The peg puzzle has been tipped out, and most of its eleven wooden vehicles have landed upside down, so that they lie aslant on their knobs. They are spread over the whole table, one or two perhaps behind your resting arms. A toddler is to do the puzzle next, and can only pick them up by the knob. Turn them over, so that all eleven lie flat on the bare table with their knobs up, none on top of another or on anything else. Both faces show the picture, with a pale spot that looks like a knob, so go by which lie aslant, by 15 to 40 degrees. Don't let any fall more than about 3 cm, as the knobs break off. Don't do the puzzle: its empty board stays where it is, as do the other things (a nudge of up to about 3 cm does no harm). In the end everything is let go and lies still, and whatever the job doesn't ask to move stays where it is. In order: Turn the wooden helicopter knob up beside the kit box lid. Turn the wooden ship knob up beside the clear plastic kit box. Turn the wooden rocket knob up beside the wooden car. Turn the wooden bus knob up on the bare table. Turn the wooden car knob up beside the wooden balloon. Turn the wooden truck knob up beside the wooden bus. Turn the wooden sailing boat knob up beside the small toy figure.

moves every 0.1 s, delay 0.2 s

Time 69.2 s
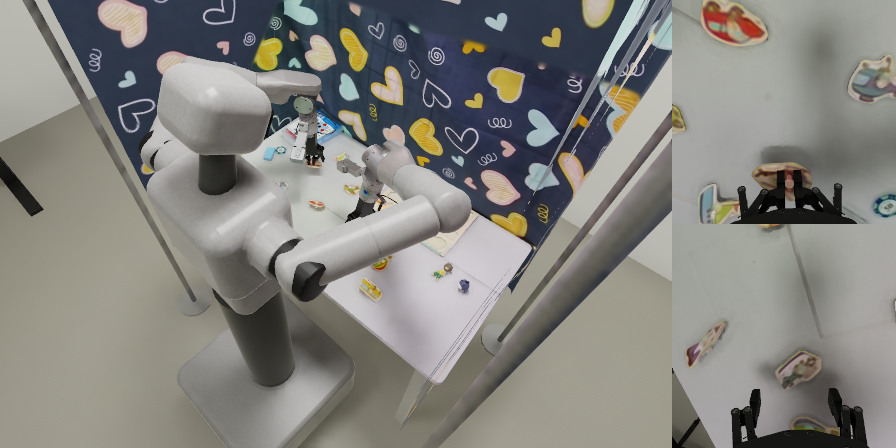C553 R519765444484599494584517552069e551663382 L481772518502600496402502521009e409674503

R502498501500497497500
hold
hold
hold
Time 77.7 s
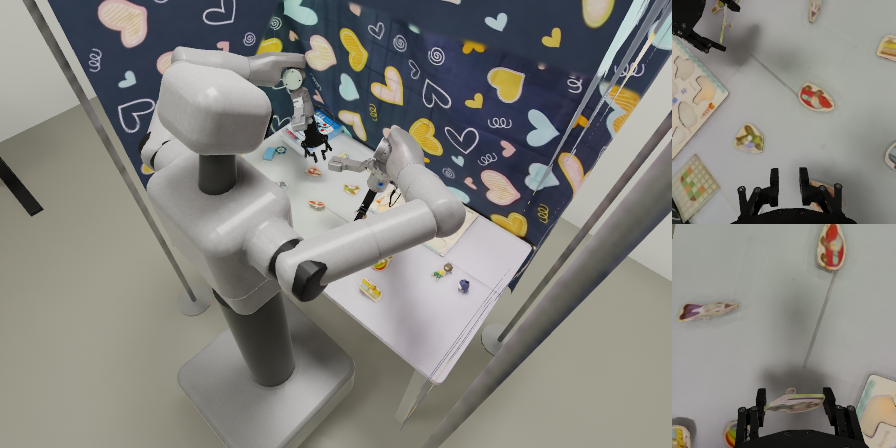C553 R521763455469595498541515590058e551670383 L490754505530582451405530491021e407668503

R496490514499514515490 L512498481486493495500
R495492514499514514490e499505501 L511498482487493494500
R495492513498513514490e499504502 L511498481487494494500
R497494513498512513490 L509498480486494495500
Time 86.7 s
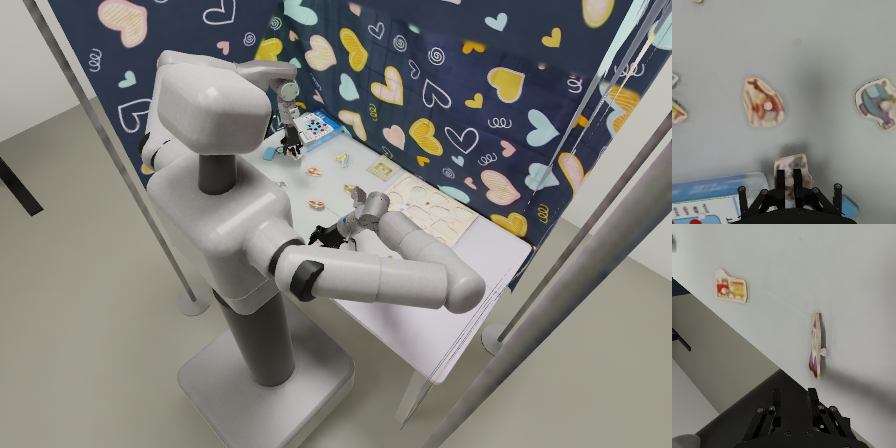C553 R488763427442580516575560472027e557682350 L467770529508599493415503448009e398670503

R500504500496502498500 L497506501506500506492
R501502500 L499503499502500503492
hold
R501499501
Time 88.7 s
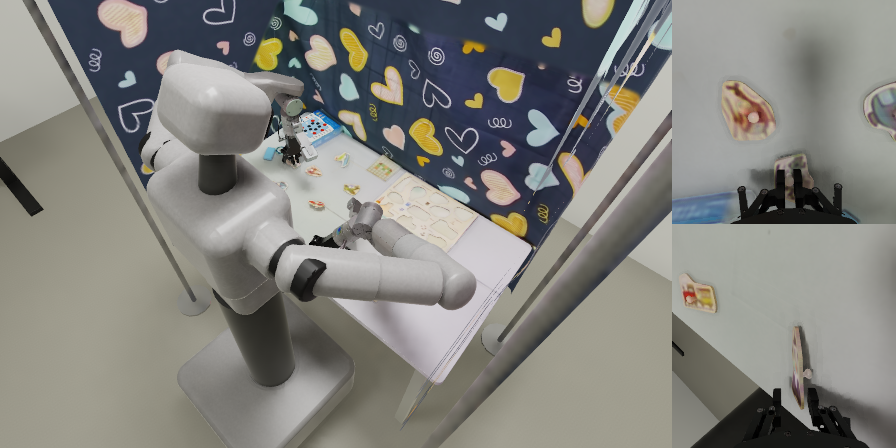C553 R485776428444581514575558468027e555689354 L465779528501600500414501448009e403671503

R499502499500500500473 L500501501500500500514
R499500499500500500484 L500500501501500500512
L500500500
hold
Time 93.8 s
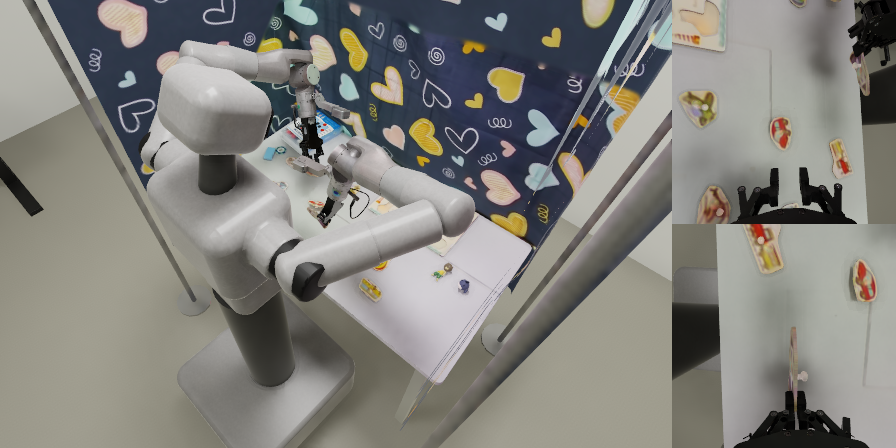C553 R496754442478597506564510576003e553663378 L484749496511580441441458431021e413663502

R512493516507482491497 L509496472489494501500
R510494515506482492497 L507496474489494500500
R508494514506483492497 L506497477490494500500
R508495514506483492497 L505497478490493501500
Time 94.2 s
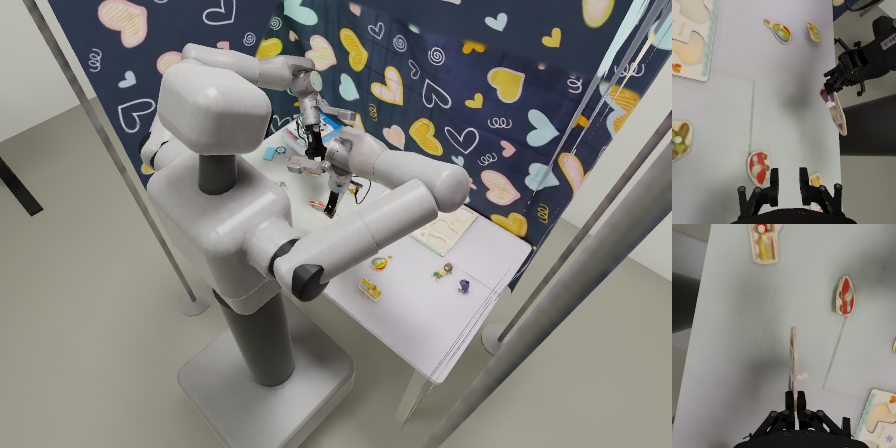C553 R500751449487598513540494591003e548650383 L490746483517569430448446434021e413666502

R506496512506482492497 L504498481489493501500
R505496511506483492497 L503499483489494501500
R503498506504490495497 L501501490494496501500
R502499504503489496497e499497500 L500501491494496501500
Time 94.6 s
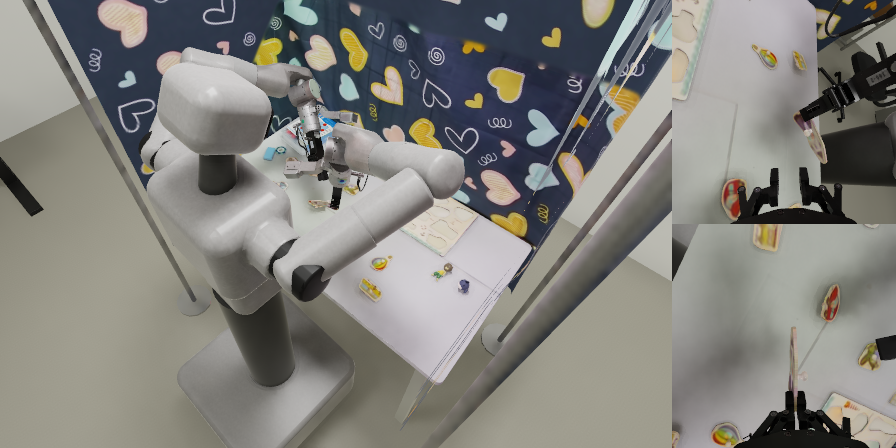C553 R503749455494598520516481597003e545645385 L493744474524559422455436438021e411669503

R502499506504486495497 L501499490492495500500
R501499503503490496497 L500501492493496501500
R501499503503490495497 L500501494493496501500
R500499504504487494497 L501500494493495501500
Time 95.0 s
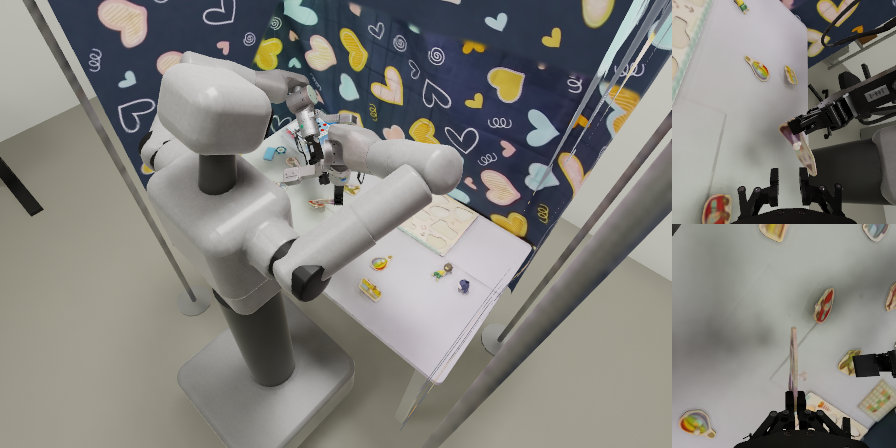C553 R504748458497597525498475597003e544643385 L493744470528551419459430442021e410672503

R500499503504489495497 L500501496494495501500
R500500503504487495497 L500501495492495500500
R500499504505484494497 L501501494490494500500
R499499503505486494497 L500503495491495501500
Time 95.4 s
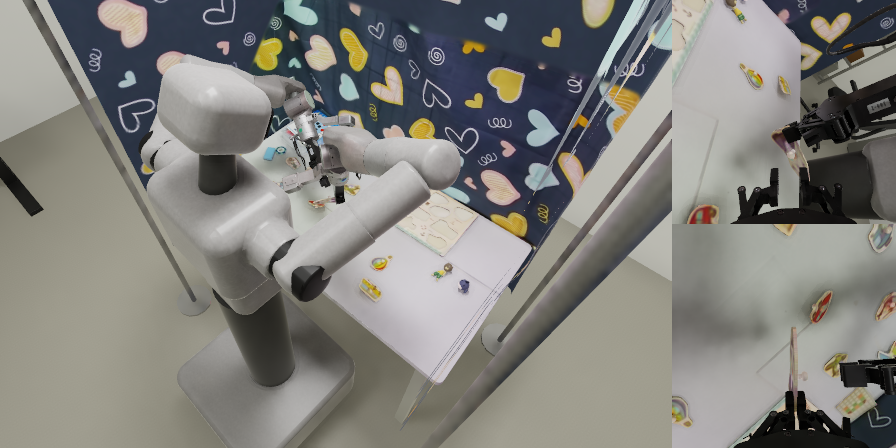C553 R504747460500595531481470593003e542640385 L494744468533544416462425446021e408675503

R499500502504488495497 L500502497493495501500
R499501500502493497497 L500501499496497500500
Re502503499 L499502500
Re503504499 L499501501
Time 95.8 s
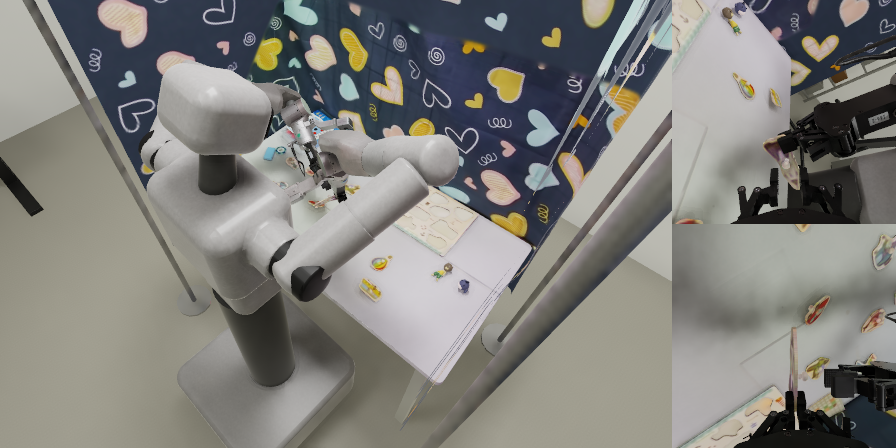C553 R504747461501593537462466586003e541638385 L495744466538535414466419452021e407678503

R499501499
R499502499
R499502499
hold
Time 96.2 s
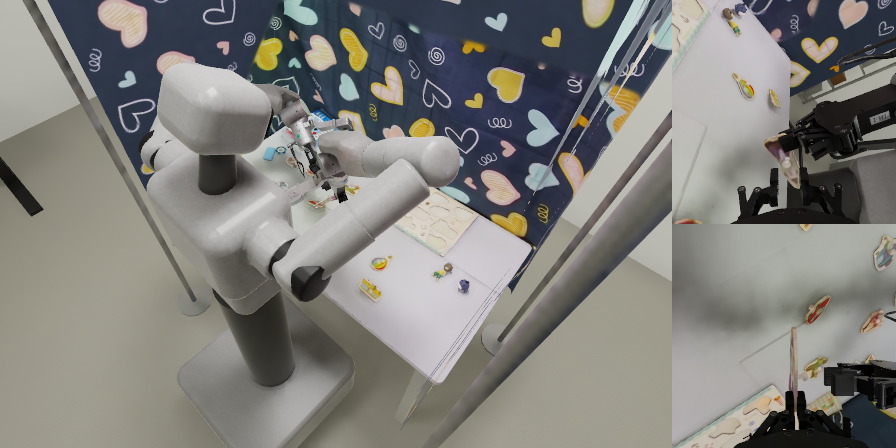C553 R504747461501593537461466586003e542638385 L495744466538534414466419453021e407679503

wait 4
L502503494499500500500
L504506489497500499500
L503506489497500499500
L503505490497501499500
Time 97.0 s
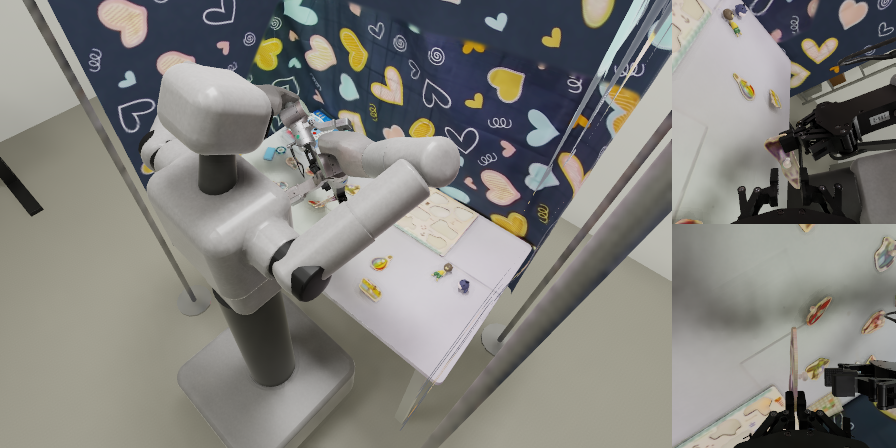C553 R504747461501593537461466586003e542639385 L495745465539533414466418453021e407679503

L504503491
L504503491498500499500
L503502493
L503502492
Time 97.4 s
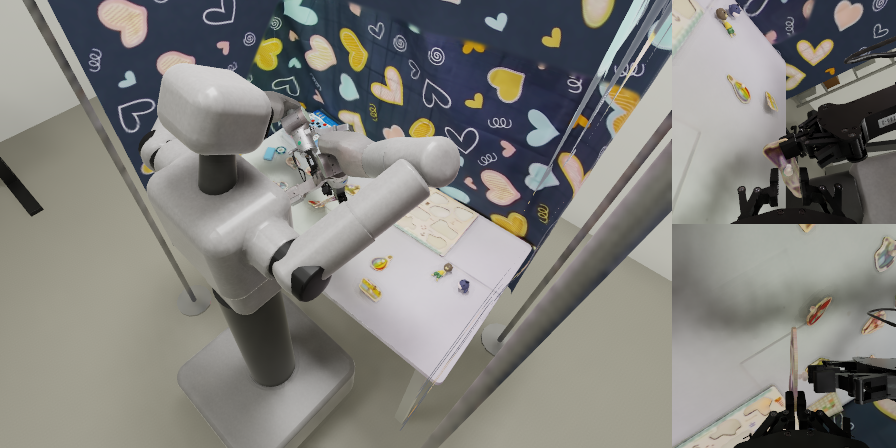C553 R504747461501593537461466586003e542639385 L496747462539530413465417456021e408682503

L504502491
L503501492
L501501494
L501500495e500506499
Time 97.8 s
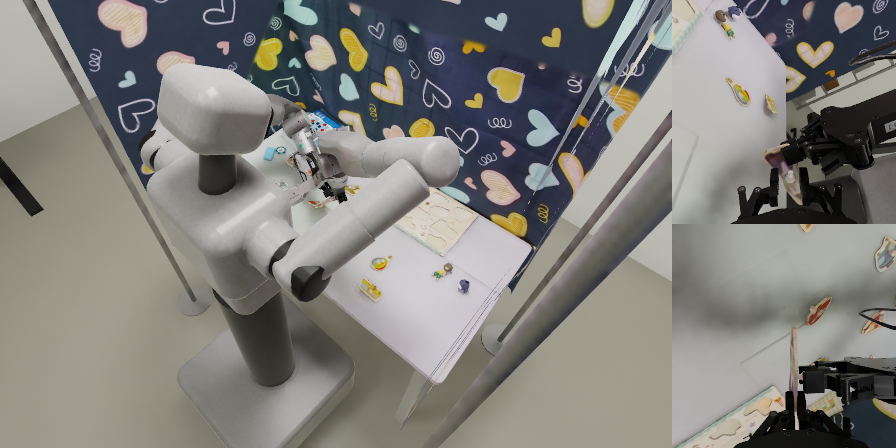C553 R504747461501593537461466586003e542639385 L497748460540529413465417457021e409683503

L501500496499501500478e500506499
L501500498499500500478
L500501499499500501488
L500500499500500501492
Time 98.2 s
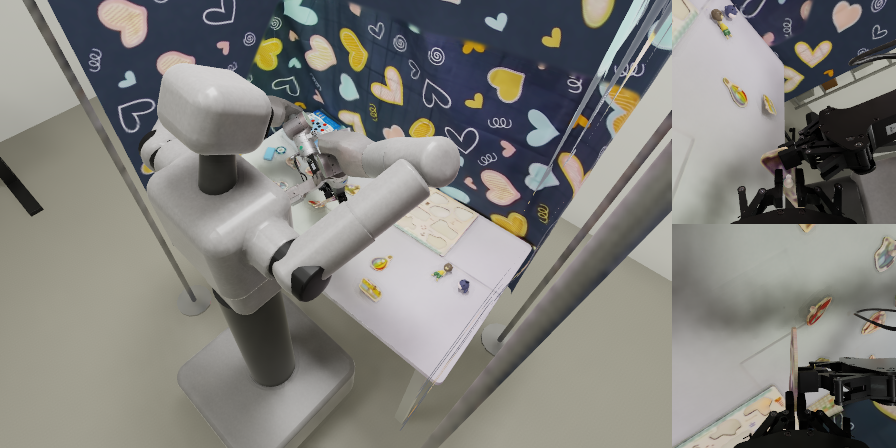C553 R504747461501593537461466586003e542639385 L497748459539528412464417457011e409684502

L500500499500500500492
L501500499500500500492
hold
hold
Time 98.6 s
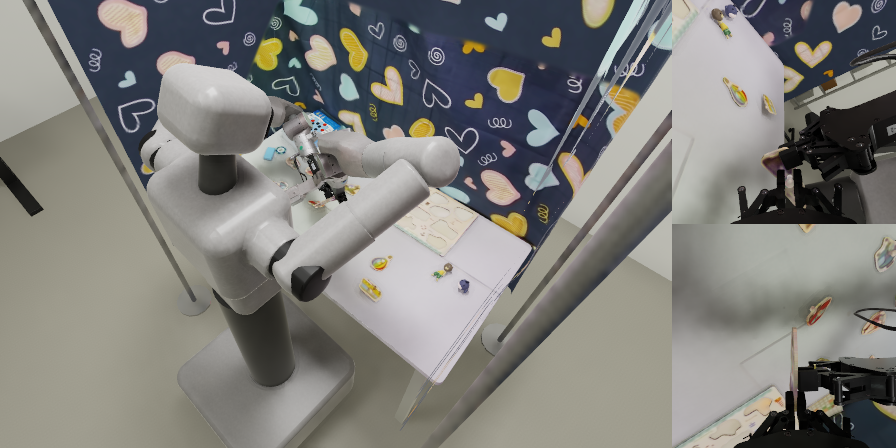C553 R504747461501593537461466586003e542639385 L497748459539528412464417458009e409684502

hold
hold
R500499500500500500514
R500499500500500500514
R500500500500500500511
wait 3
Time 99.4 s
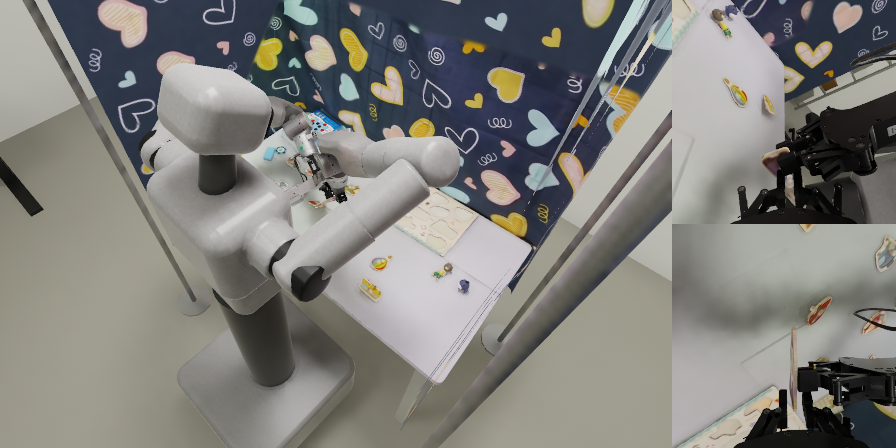C553 R504747461501593537461466586015e542639385 L498748459539528412464417457009e409684502

hold
R504492499 L499501500
R508484498 L498503500
R510479500 L498504501
R511479500 L498504501
R509489495499505500540 L497503505505500502492
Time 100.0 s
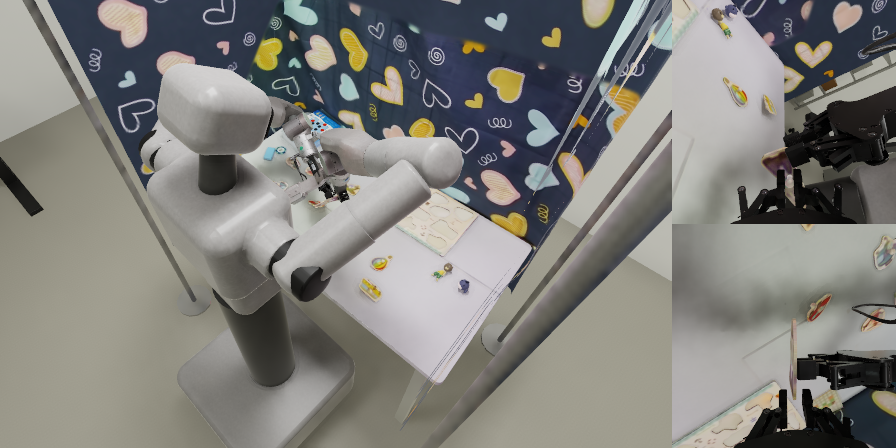C553 R506744460501593536461467586015e542637383 L497748459539528412464417458009e409684502

R507498491497510501540 L495502509509500504492
R505504485494514502530 L495499515514500506492
R506506483493517502511 L495500518517500507492
R507510477493518502500e507510497 L495501521518500507492
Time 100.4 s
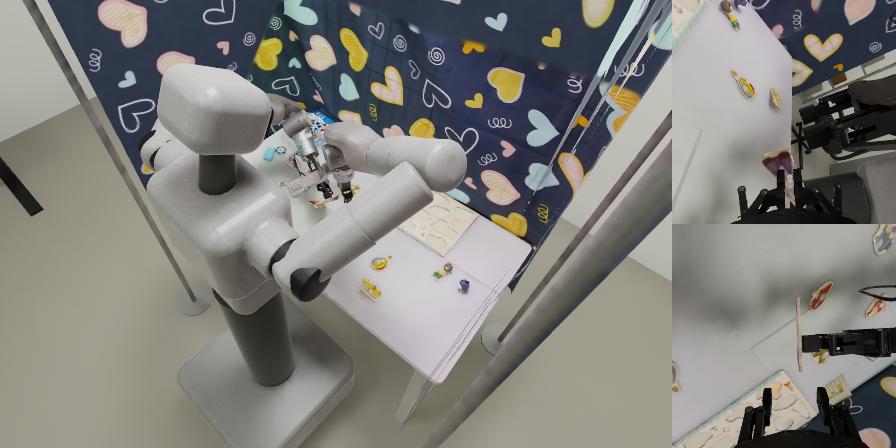C553 R509740457503594533470469590050e543635379 L496750461538537415468419451009e407682503

R507512473492518502500e509512495 L494503524518500507492
R506514467492517503500 L494506527517500507492e495488500
R507514466493516502500 L495507528516500507492e497491500
R506511475495511502500 L498504519511499504492
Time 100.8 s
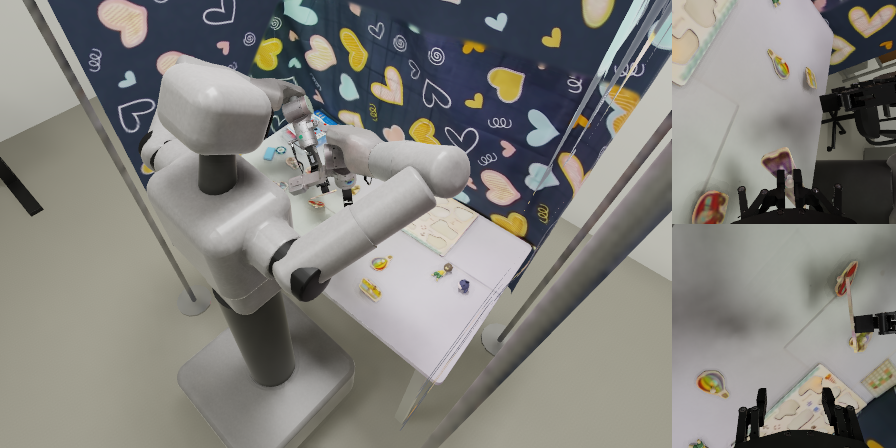C553 R512743450508597523492477597057e544637378 L494751467533558425475429434009e405674503

R507511475496510502500 L498505518511500503492
R509513470495513501500 L496508521512500505492
R508513468494512502500 L496509522512500505492
R508513469495511502500 L497510521512500505492
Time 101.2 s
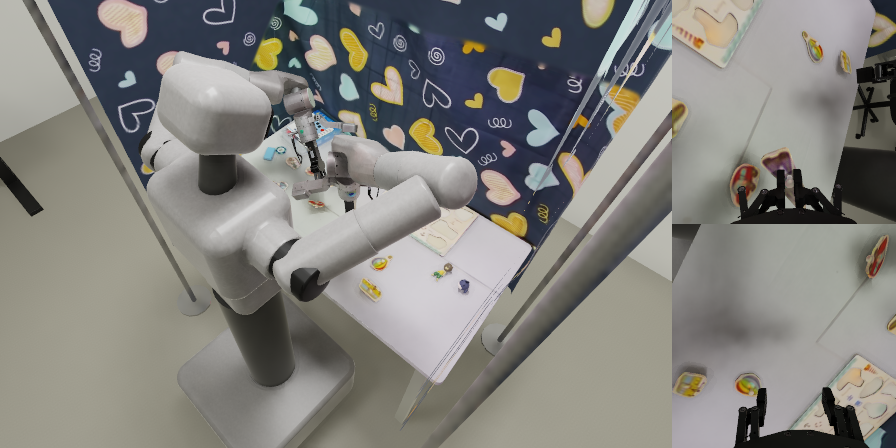C553 R514747439509598515510484598057e547640375 L492754476528573437480440422009e405672503

R510514467495513502500 L496512523512500505492
R508514466494513502500 L497511522512500505492
R509514466494514502500 L497513522513500506492
R509515466494514502500e510518479 L497514521514500506492
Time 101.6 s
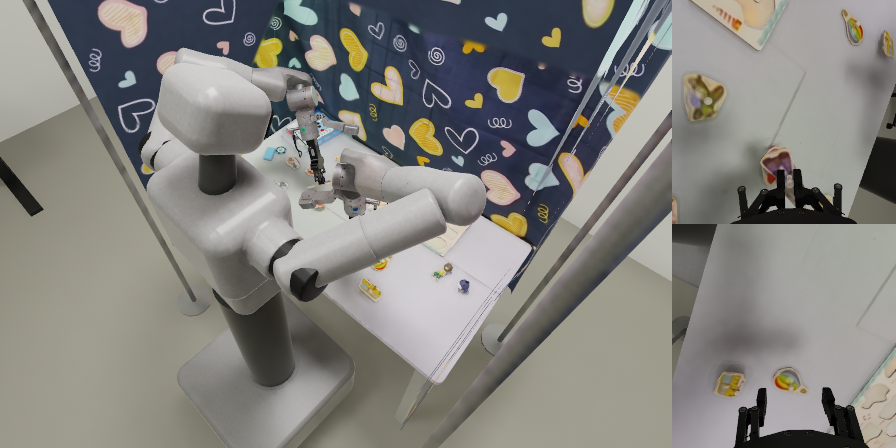C553 R518752427509599506527492596057e551643369 L491759484522584450484453413009e407669503

R508513471495512502500e509517481 L497511517512500505492
R505512475495512502500 L497510513511500505492
R505511478495512501500 L497510511511500505492
R505511481495511501500 L498509508510500504492e512491498
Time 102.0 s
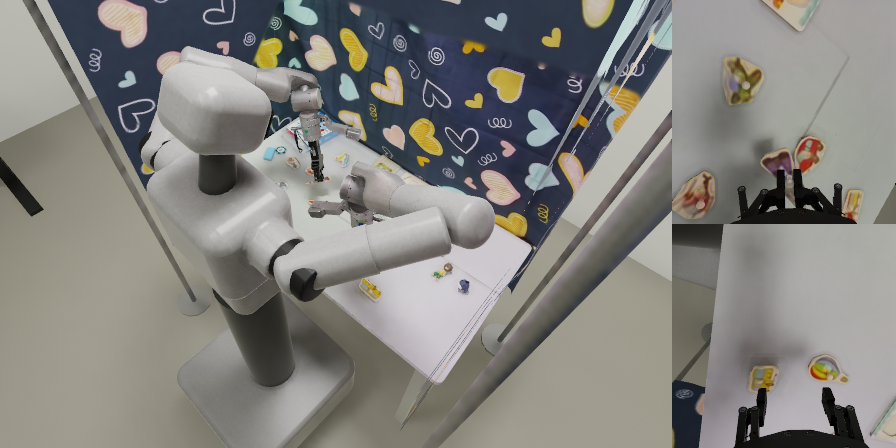C553 R522758413506600497546500589057e554649361 L489764493514594468488470405009e411668503

R503508487496508501500 L499507504506501503492e512489497
R503507490496508501500 L498506506508501504492
R503507490496509502500 L499506507509500504492
R503506492497509501500 L499506503508500503492
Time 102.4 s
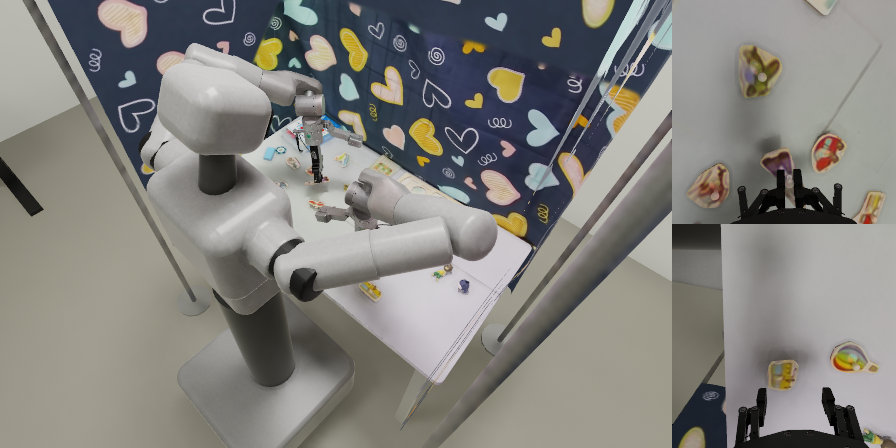C553 R523761407504599490557506582057e556653358 L488768496509598480489481402009e415666502

R503505493497508501500 L500506501507500503492e513491496
R501504495497506501500e500500502 L499505500505501503492e514488496
R502505496497507501500e500499504 L499504504507501503492
R503506497497507500500 L500505504508500503492
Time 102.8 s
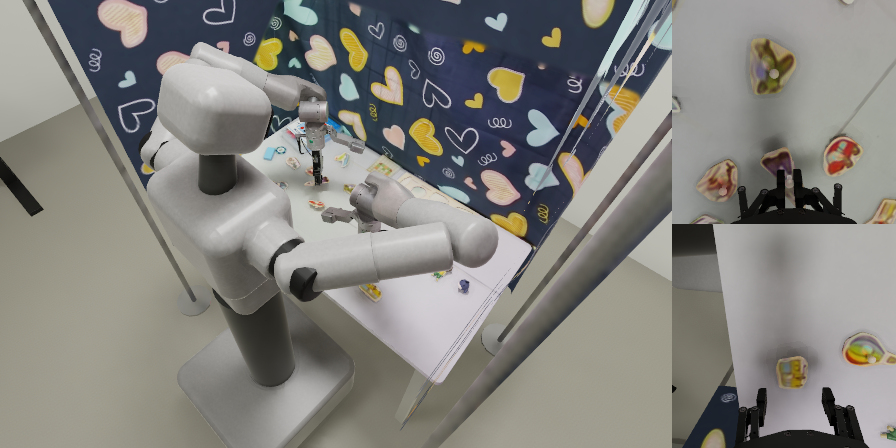C553 R524763404501599486565510575057e556655356 L488770497505599489491490401009e418665501

R503505498497507500500 L499506501506501503492
R500504498498504500500 L500504499503501502492
R500502499 Le505495498
Le503494498
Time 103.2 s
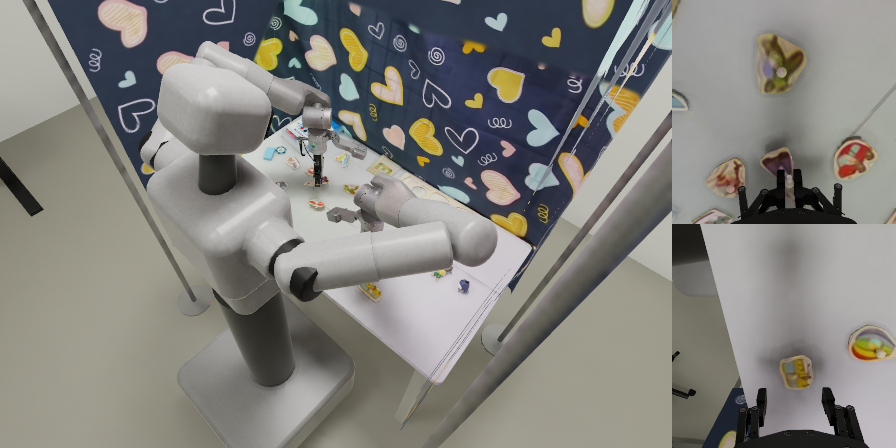C553 R525765403499598482572514568057e556656358 L488772499500600500490500401009e422664500

L500499503
hold
hold
hold
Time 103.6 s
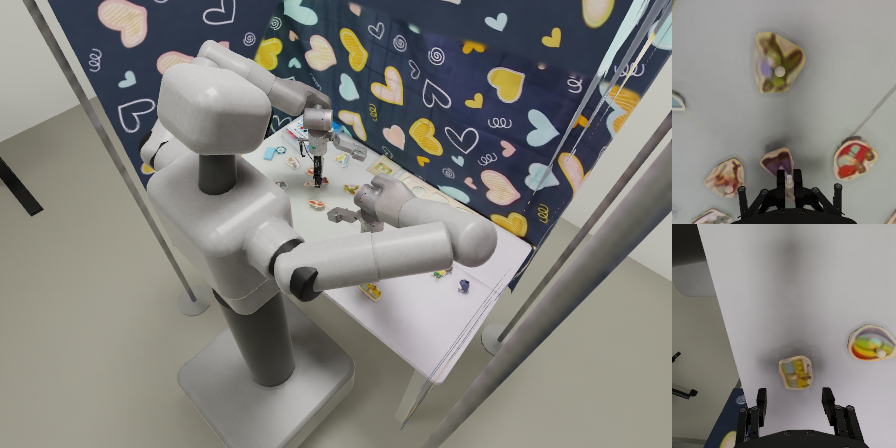C553 R525765403499598481573514567057e556657358 L488773498500600500490500401009e424663500

R501513498498498498500 L501507501
R502526496496496496500 L501514501
R500528494495496496500 L499516500501500500492
R499524494494496496500 L499514500
R500518497495496496500e494504529 L499510499501500501492
R500514498495495496500e492500530 L499508499
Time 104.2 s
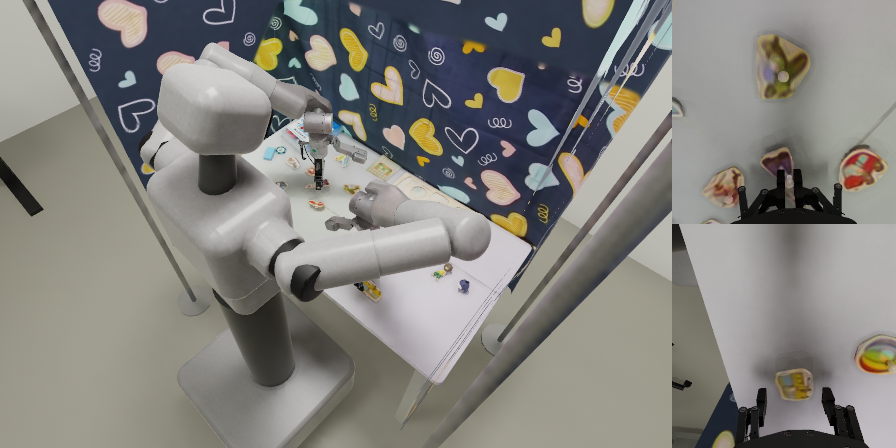C553 R525773402505597477571513570057e556661364 L489777499501600501490501401009e425665499

R502509500497496497500 L499506499
R502506501 L499505500
R501504499 L499503500
R500503499 L499502500
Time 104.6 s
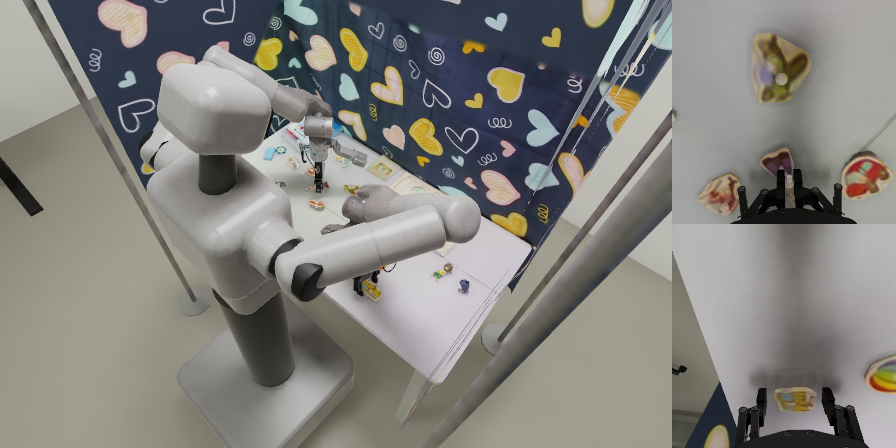C553 R525778401510596472568514572057e554662373 L488779499500600502490502401009e426666499

R500502500500500500460e498495506 L499502499501500500514
R500501500500500500460e498495505 L499502499501500500514
R503499501500500499460 L499502498500500500512
R503499501500500499460
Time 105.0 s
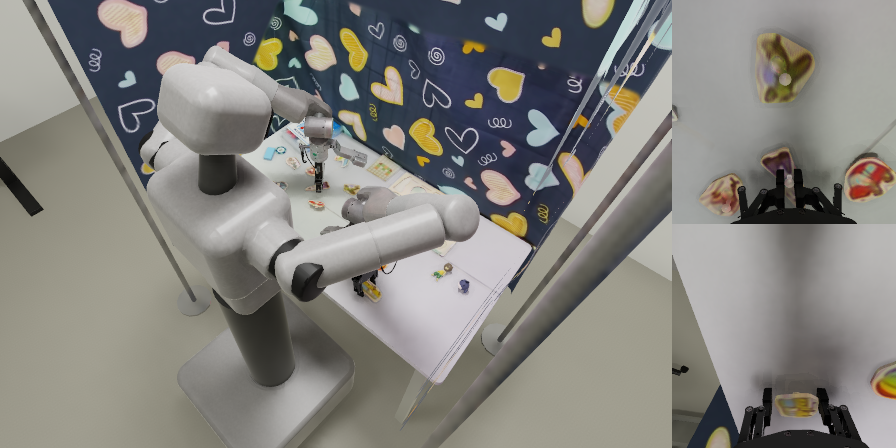C553 R525779401509596472568515572046e554663374 L489779499500600503490503401010e426667499

R500500500500500500460
R500500500500500500460
hold
R500494502503500503490 L500494499496499498500
R499488504506501506490 L501488499491497496500
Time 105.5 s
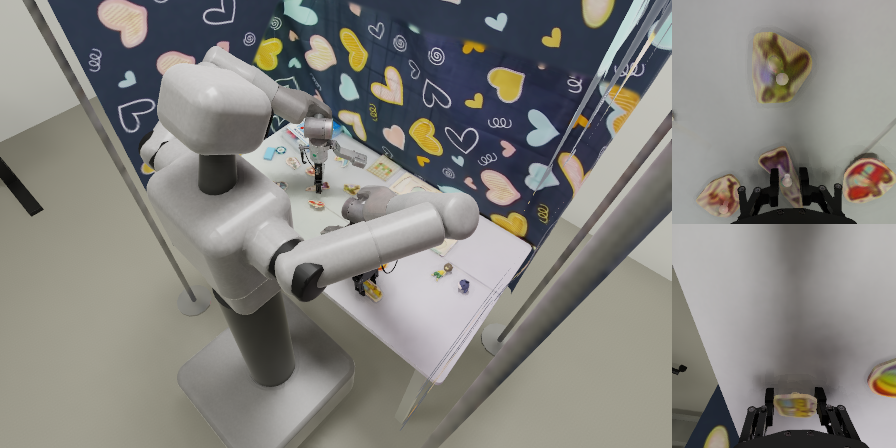C553 R525779401510595472568514572041e554662374 L488780499500600503490503401021e426667499

R500482508509502509490 L502482502487495493500
R499481512511502511490 L504479503485493491500
R499479520512502511490 L504478502485492491500
R497479525512502511490 L506477501485492491500
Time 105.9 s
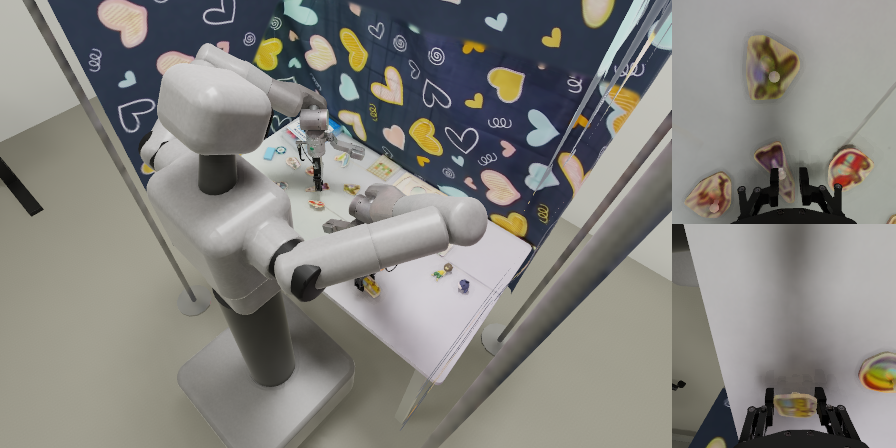C553 R524774404500598481567514573041e555657367 L488776496506599487494487401021e420666501

R496480531511501511490e504506475 L506479500486493491500
R497481534510501510490e504512481 L506481500487494491500
R496488527508502508490 L505486500490496494500
R495490526507502507490 L505487499491496495500
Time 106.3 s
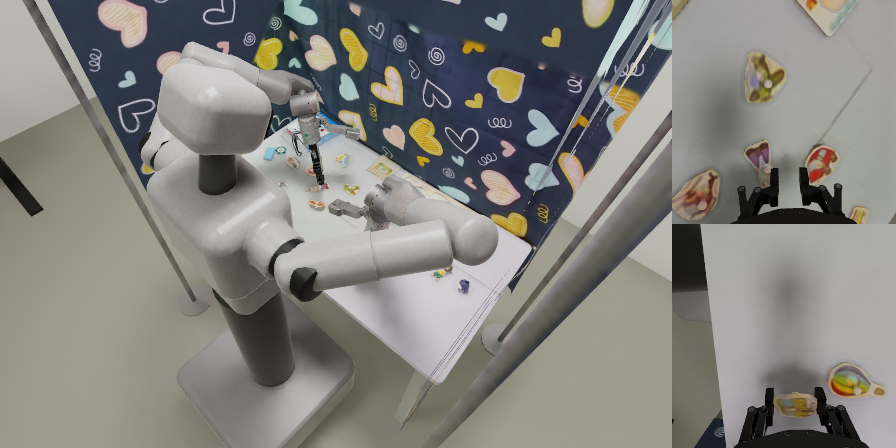C553 R522766414484599496565513575041e556655357 L490767495520592467500466406021e412665502

R494489530507501508490 L506487496490495494500
R495488533507501508490 L506487496489495494500e489510502
R495490534507501508490 L506488496489495494500
R494490535508501508490 L507489496489495494500
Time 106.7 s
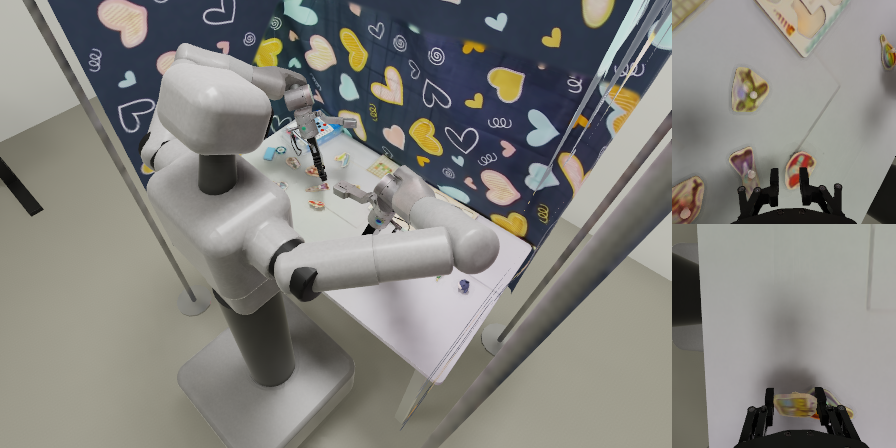C553 R521761426473596508565512575041e557658356 L493762493530584455502453412021e408667503

R494491535508501508490 L507489495489495494500
R496495520504500505490 L504494498493497497500
R496496521504500505490e501512506 L504495498493497496500
R494493530506500508490e501515508 L507492495490496494500
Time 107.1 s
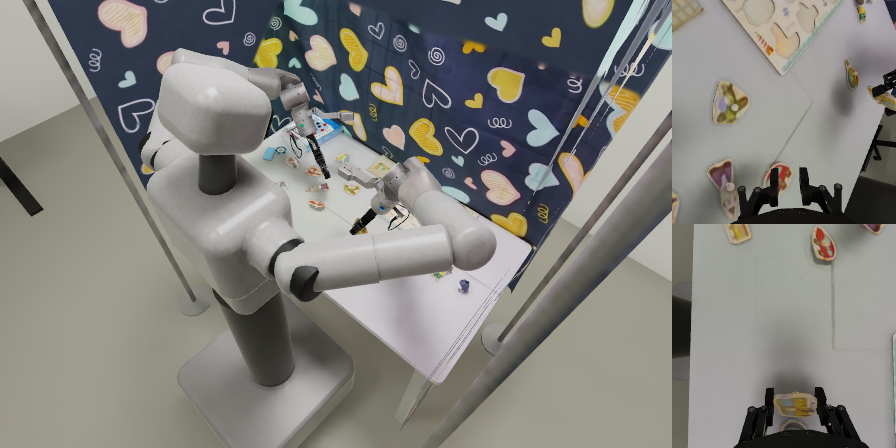C553 R519757440464591518565511575041e557660359 L495757490539574445503440420021e405670503

R494493533507501509490 L507491494489495494500
R494494533508501509490 L508492494488495494500
R494494534509501510490 L509492493486495493500
R496496526507501508490 L506495495490496495500
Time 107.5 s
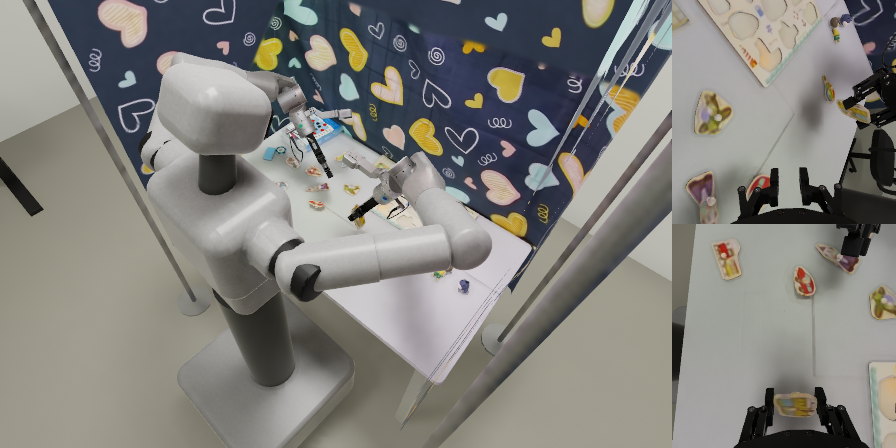C553 R517754449456586525564511576041e557664362 L498755488546565439502431428021e404673503

R496497523507501508490 L506497495490495495500
R494496523508500509490 L507494494488495493500
R496498519506501508490 L504498496489496495500
R496500515506501508490 L504498497490496495500
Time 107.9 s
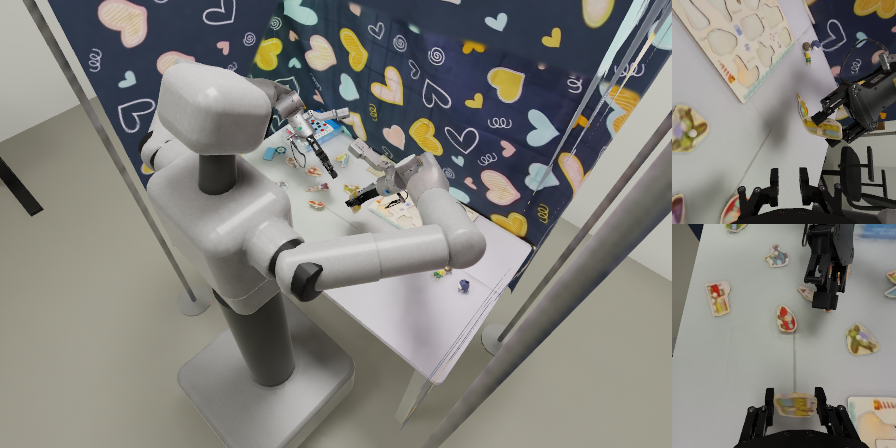C553 R516751463445575537564509577041e556669366 L501751484556547432499418443021e404678503

R496499514507500508490 L506498496490495495500e497518498
R496500511506501507490 L505499495490496495500e497518498
R497501507503501505490 L503499498493497497500
R497501506504500505490 L503500499493497497500
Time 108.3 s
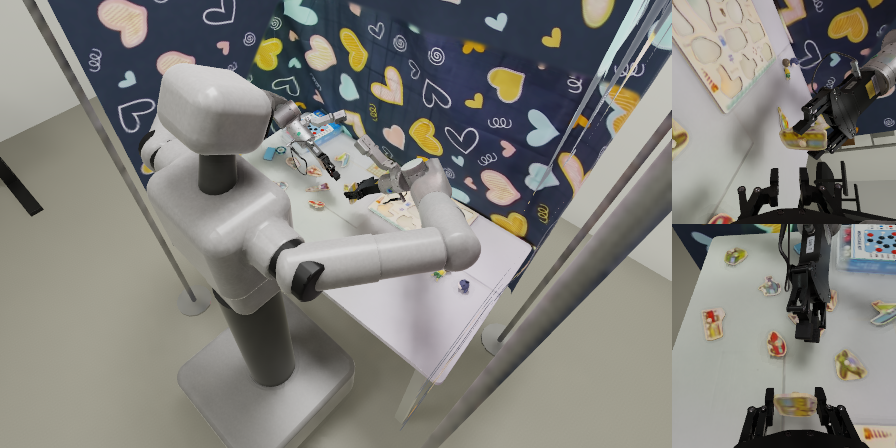C553 R515749469438565544563508577041e556674367 L504750482563532429495411455021e403683503

R496499507506500507490 L504498497491497495500
R496500506506501508490e498519497 L504501496490496495500
R497502504504501506490e498516497 L503501497493497497500
R497502503505501506490 L503501497493497496500
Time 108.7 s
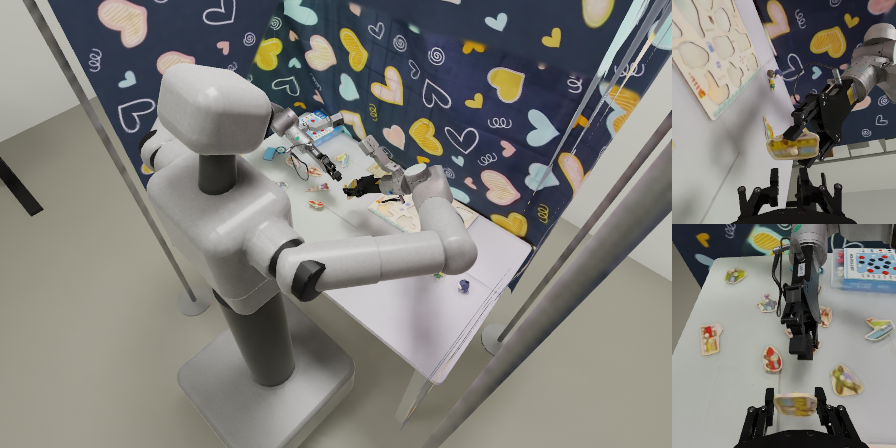C553 R514748472434557549563507577041e556678368 L505749481568520429491406466021e403688502

R496501504506501507490 L505499497491497495500
R497501502503500505490 L503502497494498497500
R499503500 L502502499e498509498
L501499501e497506498
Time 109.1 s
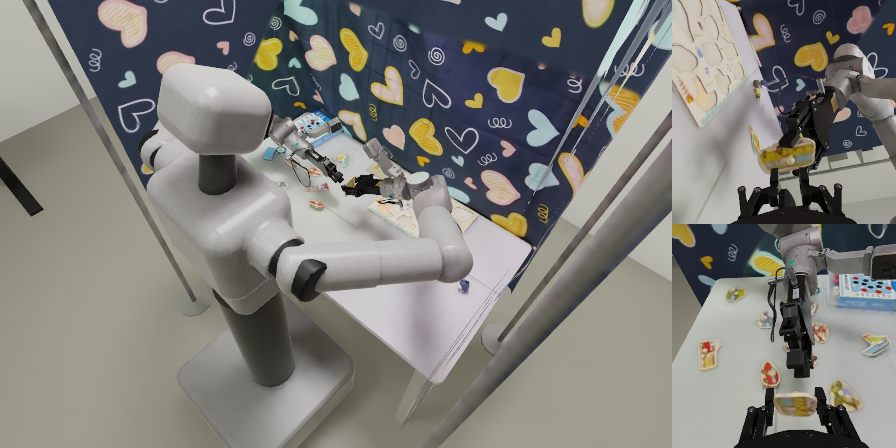C553 R513748474430547553563507577041e555683367 L506749480572508431487404476021e404692501

hold
hold
hold
hold
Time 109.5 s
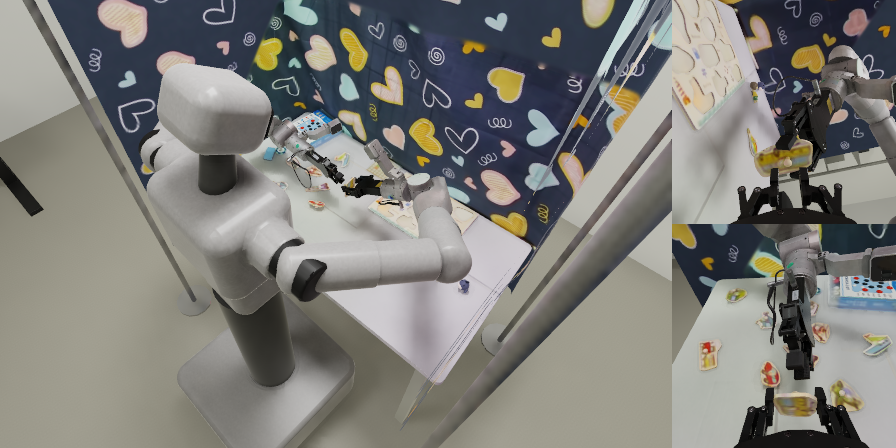C553 R513749474429547553563507577041e555684367 L506749479572506431486404477021e403694500

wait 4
L504500494495498504500
L508501490492497507500
L506500488493498505500
L505500491494498504500
L505500492493497505500
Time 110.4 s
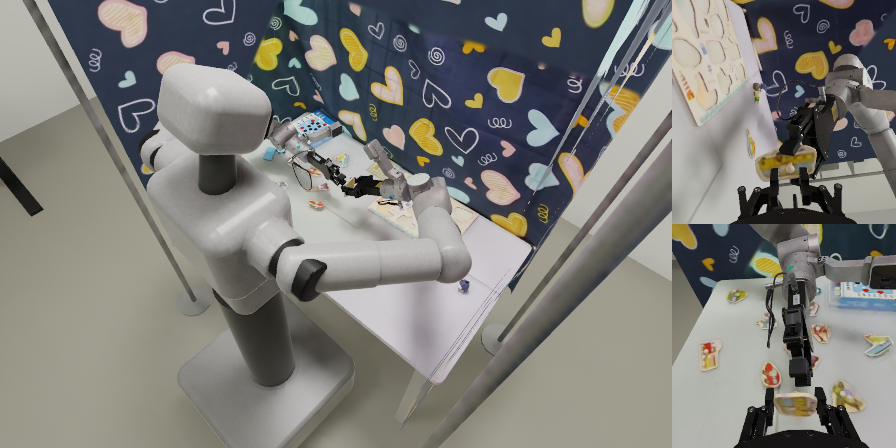C553 R512749474429546553563507577041e555684367 L508749478574507433493402481021e403695500

L505500492493497505500
L504499493495499503500
L504499493
L505500493e499507498
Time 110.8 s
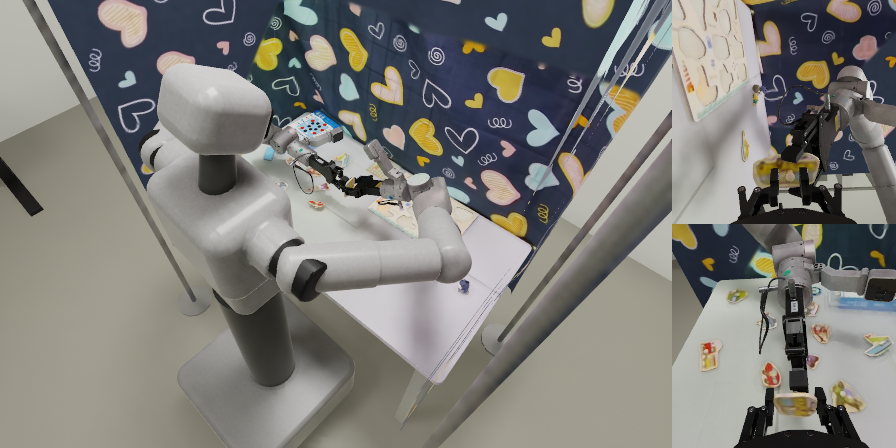C553 R512749474429546553563507577041e555684367 L510750476576507435501400490021e402695500

L505499493e498507498
L503499494
L502499496
L502500496500500500478
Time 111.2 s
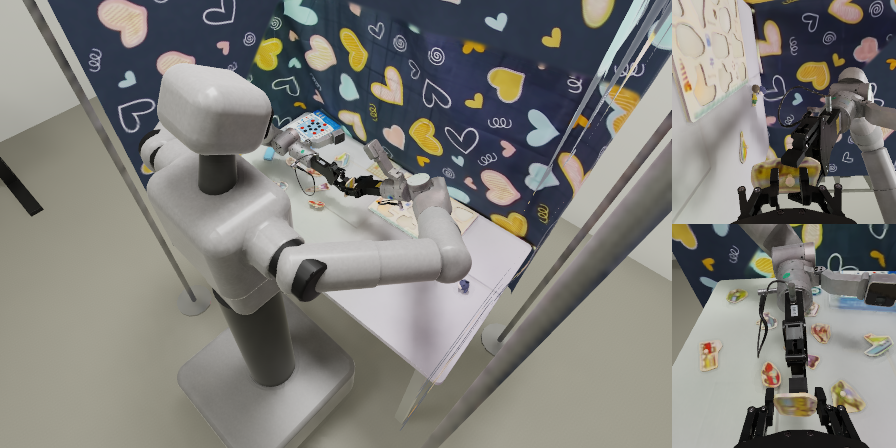C553 R512749474429546553563507577041e555684367 L512750475576507436501400491021e402697500

L502499496500500500478
L501498497499500500488
L500499497499500500492
L500499498500501500492
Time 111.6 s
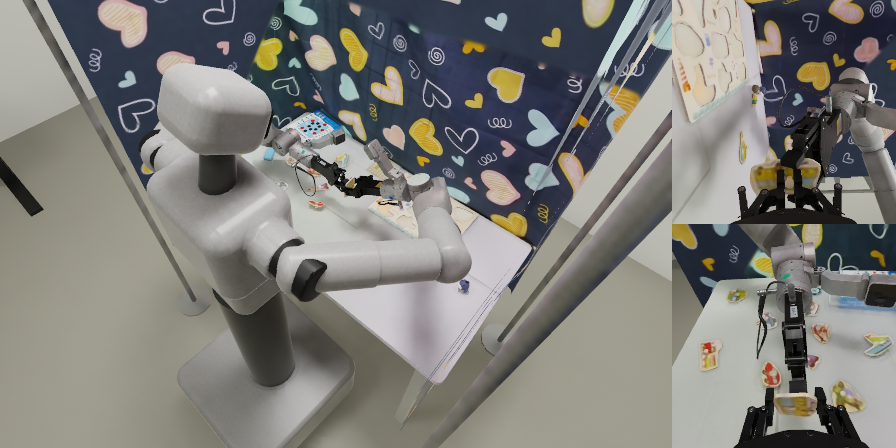C553 R512749474429546553563507578041e555684367 L512750474576507436502400491009e402697500

L500499498500501500492
L500499498
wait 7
R500500500500501500514
R500500500500501500514
R500500500500500500513
L500502503
